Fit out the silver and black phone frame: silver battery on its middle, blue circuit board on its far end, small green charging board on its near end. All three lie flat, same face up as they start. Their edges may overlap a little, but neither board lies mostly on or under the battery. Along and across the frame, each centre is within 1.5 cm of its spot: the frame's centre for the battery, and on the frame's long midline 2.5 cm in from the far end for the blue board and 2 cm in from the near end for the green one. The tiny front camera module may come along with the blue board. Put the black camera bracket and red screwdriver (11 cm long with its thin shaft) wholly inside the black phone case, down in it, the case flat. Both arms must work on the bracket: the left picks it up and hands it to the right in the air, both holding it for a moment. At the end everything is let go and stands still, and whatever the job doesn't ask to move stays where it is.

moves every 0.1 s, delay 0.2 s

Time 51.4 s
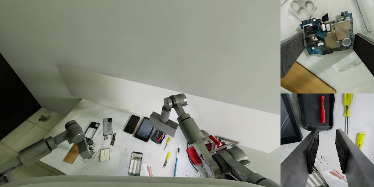C544 R537709360500600500584500445022e575642295 L417731342500600500551500414067e370650281 E500543

L530477500500492500490
L550486498500489499490
L562496498500486500490
L568499497500485500490
L568499497500485499490
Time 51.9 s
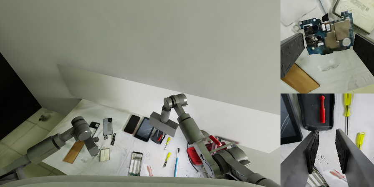C544 R537709360500600500584500445022e575642295 L432722342500600501563501423067e380651284 E500543

L568499497500485499490
L568499497500485500490
L567499497500486500490
L567498497500486499490
L560498498500487499490
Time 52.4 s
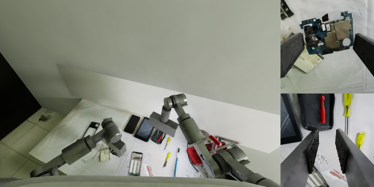C544 R537709360500600500584500445022e575642295 L467723339499600500583500445067e412653285 E500543

L554498498500488499490
L542502498500490500490
L535504499500493500490e523485510
L521506499500496500490e509489511
L508508501
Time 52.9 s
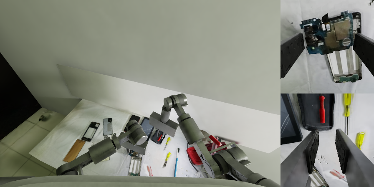C544 R537709360500600500584500445022e575642295 L495724338500600500594500465067e436647286 E500543

L502506500
hold
hold
hold
L502504500
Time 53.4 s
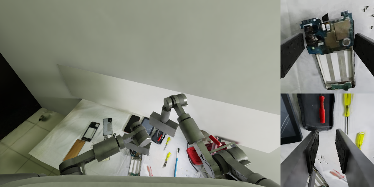C544 R537709360500600500584500445022e575642295 L498727338499600500594501467067e438645289 E500543

L503508500499500499490
L502508499
L501506500
L500503500500500500514
L500501500500500500510e495499505
L500501500500500500505e495499505
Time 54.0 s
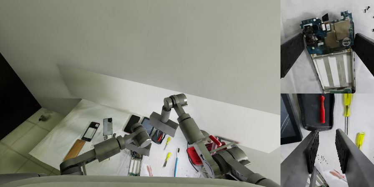C544 R537709360500600500584500445022e575642295 L499730338500600500594500467069e439644289 E500543

hold
hold
hold
L498491500
L496483500
L479483501500494500500
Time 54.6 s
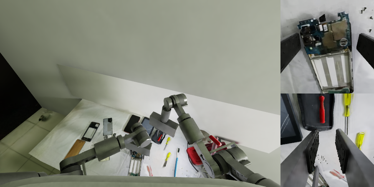C544 R537709360500600500584500445022e575642295 L499729338501600499594499467077e437644290 E500543

L462486502500488500500
L444494502500485501500
L436499503500483501500
L432502503500481501500
L433502503500481500500
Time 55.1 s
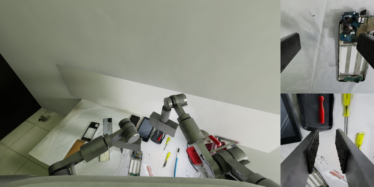C544 R537709360500600500584500445022e575642295 L482722339501600500599499484077e425650287 E500543

L440502502500484500500e456510489
L447502502500486501500e462506491
L460508502500489501500
L471513501500492500500
L485514500500496500500
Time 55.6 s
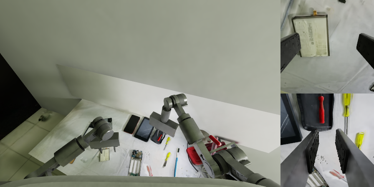C544 R537709360500600500584500445022e575642295 L450723341499600501599501515077e404656281 E500543

L494513500
L499507500
hold
hold
hold
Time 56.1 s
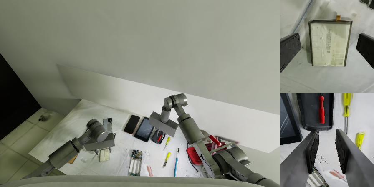C544 R537709360500600500584500445022e575642295 L444728342499600501598500520077e400657279 E500543

L501501500
L501502499
L501502499500501499500
L502503499
L502503498
L501502499
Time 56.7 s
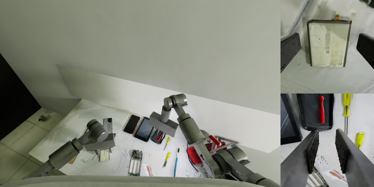C544 R537709360500600500584500445022e575642295 L445729342500600501598500520077e400658278 E500543

L500502500
L500503500
L501503500
L500503499
L500503500
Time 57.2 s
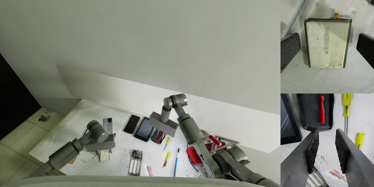C544 R537709360500600500584500445022e575642295 L445730341500600501598499520077e400658278 E500543

L500503500
L500502500
L500502500
L500503500
L500500500
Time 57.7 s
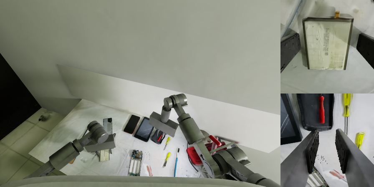C544 R537709360500600500584500445022e575642295 L445731341501600501598499520077e400658278 E500543

L500500500
L500500500
L500499500
hold
L500500499500500500460
L500500499500500500460
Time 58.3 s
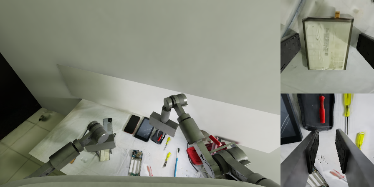C544 R537709360500600500584500445022e575642295 L445731341501600501598499520077e400658278 E500543

L501499500500500500460
L500500500500500500460
L500500500500500500460
hold
hold
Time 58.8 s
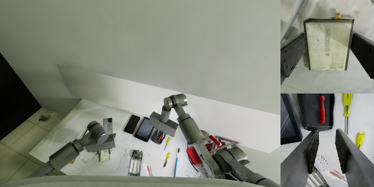C544 R537709360500600500584500445022e575642295 L445731341501600501598499520060e400658278 E500543

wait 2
L501491500
L502482500
L517479496500503500490
L531479492500505500490
L549487487500508500490
L560496484500510500490
L565499483500511500490
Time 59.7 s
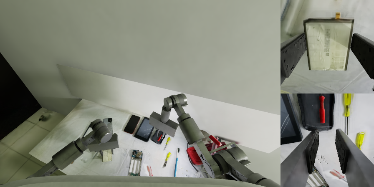C544 R537709360500600500584500445022e575642295 L454724338500600500599500514060e406657279 E500543

L565499484500511500490
L558499486500509499490
L552499487500508499490
L541501489500507500490
L534503492500505500490
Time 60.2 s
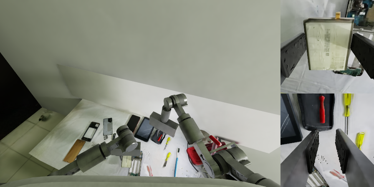C544 R537709360500600500584500445022e575642295 L486723329500600499600500496060e426654281 E500543

L519507496500503500490
L509509498
L503506500
hold
hold
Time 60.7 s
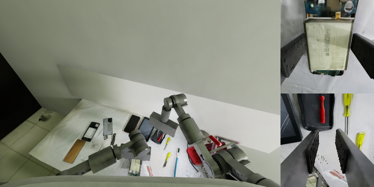C544 R537709360500600500584500445022e575642295 L497726326500600499599500490060e435651281 E500543

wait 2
L500504499
L500508499501501500490
L500508499
L500506499
L500503500500500500514
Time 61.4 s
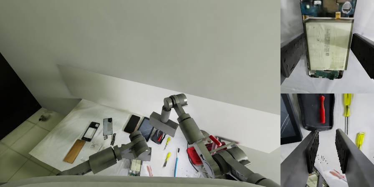C544 R537709360500600500584500445022e575642295 L498728326500600500599500489060e435651281 E500543

L500501500500500500510
L500501500500500500505
hold
hold
hold
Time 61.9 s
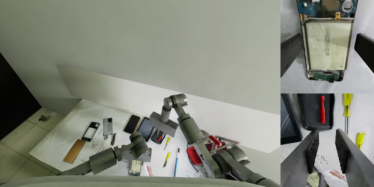C544 R537709360500600500584500445022e575642295 L498729326500600501599500489071e435651281 E500543

L498491501
L497482502
L482483513500497500500
L466487525500494500500
L453494534500492500474
L447498539500492500474
